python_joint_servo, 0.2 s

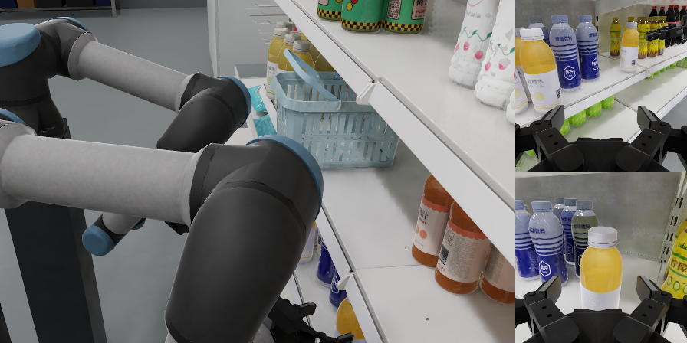R joints -204 -1 109 -264 -39 -19, 576 -203 -160, 84 47 -26, 49 -87 0, 85. L joints -206 14 116 -295 -105 5, 403 179 -194, 72 -64 -26, -67 -74 -1, 85. Camera 358 -879 506, 12 88 -47, 99 -14 0
right.servo_j([-3.563, -0.021, 1.911, -4.599, -0.681, -0.339])
right.gripper.move(0.085)
left.servo_j([-3.599, 0.251, 2.024, -5.147, -1.836, 0.080])
left.gripper.move(0.085)

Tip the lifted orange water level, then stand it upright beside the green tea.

right.servo_j([-3.570, -0.032, 1.926, -4.607, -0.674, -0.343])
